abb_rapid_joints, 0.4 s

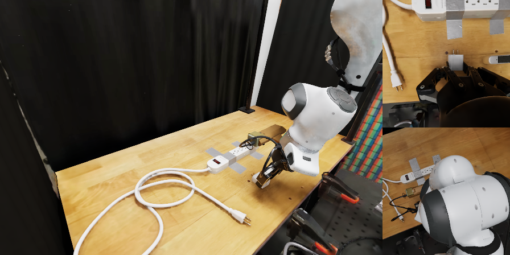R joints -31 22 27 -151 -148 168 -38, 358 35 16, 34 0 -94, -5 -100 -2, 43. Camera 146 543 460, 68 -58 -45, -64 -77 3
MoveAbsJ [-31.4,21.8,26.7,-151.0,-147.7,167.7,-37.8], vmax, fine, tool0;
g_MoveTo 43.1;

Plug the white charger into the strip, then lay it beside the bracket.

MoveAbsJ [-30.7,21.6,26.0,-151.6,-146.5,165.9,-38.2], vmax, fine, tool0;
g_MoveTo 71.9;
